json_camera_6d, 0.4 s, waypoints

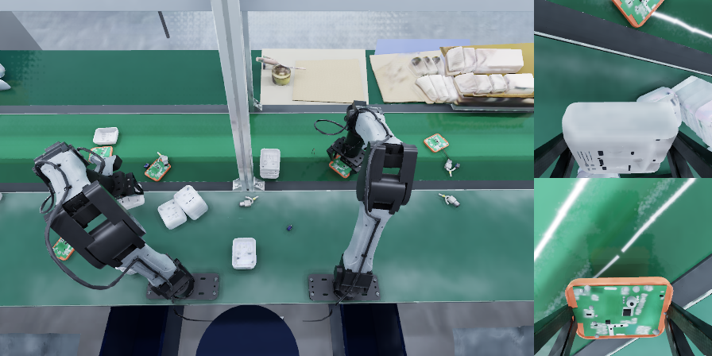R 262 -44 963, -2 49 87, 71 62 -33, 77. L -411 53 824, 22 31 93, 94 -33 -11, 78. Camera 866, 1 -47 -88
{"right": {"position": [0.262, -0.044, 0.963], "rotation": [0.706, -0.612, 0.356, 0.708, 0.622, -0.333], "gripper": 0.077}, "left": {"position": [-0.411, 0.053, 0.824], "rotation": [-0.274, -0.890, 0.364, 0.937, -0.332, -0.107], "gripper": 0.078}}

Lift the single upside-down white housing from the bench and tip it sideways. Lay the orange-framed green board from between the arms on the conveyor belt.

{"right": {"position": [0.275, -0.042, 0.998], "rotation": [0.706, -0.615, 0.352, 0.708, 0.624, -0.331], "gripper": 0.071}, "left": {"position": [-0.368, 0.007, 0.798], "rotation": [-0.113, -0.983, 0.147, 0.946, -0.152, -0.285], "gripper": 0.072}}
